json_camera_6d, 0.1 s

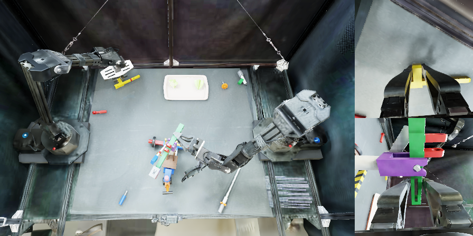R -4 65 837, -87 -46 19, -1 -37 -93, 18. L -299 -195 1142, -19 22 96, 85 -46 27, 16. Camera 974, 2 -41 -91
{"right": {"position": [-0.004, 0.065, 0.837], "rotation": [-0.500, 0.807, -0.314, -0.005, -0.366, -0.931], "gripper": 0.018}, "left": {"position": [-0.299, -0.195, 1.142], "rotation": [-0.496, -0.863, 0.096, 0.847, -0.456, 0.273], "gripper": 0.016}}

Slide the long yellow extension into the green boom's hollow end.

{"right": {"position": [-0.004, 0.065, 0.837], "rotation": [-0.500, 0.806, -0.315, -0.005, -0.366, -0.930], "gripper": 0.000}, "left": {"position": [-0.298, -0.200, 1.132], "rotation": [-0.495, -0.864, 0.094, 0.848, -0.456, 0.270], "gripper": 0.000}}
